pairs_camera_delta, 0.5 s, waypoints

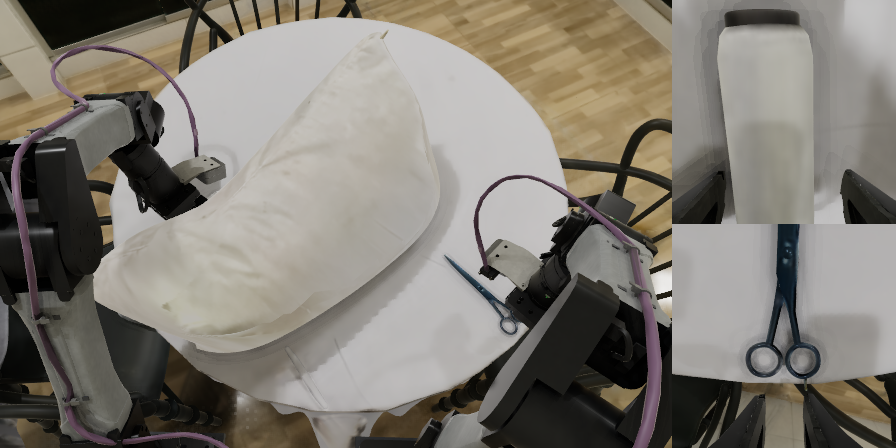R 287 130 733, 0 45 90, 72 -63 31, 19. L -246 -4 835, 29 57 77, 70 43 -58, 59. Camera 771, 0 -45 -89

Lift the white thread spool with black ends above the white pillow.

R: position x=+0 y=+0 z=+0 rotation rx=+0.0 ry=+0.0 rz=+0.0 grip=+1 | L: position x=+3 y=-2 z=+8 rotation rx=+1.6 ry=-0.8 rz=-1.2 grip=-22
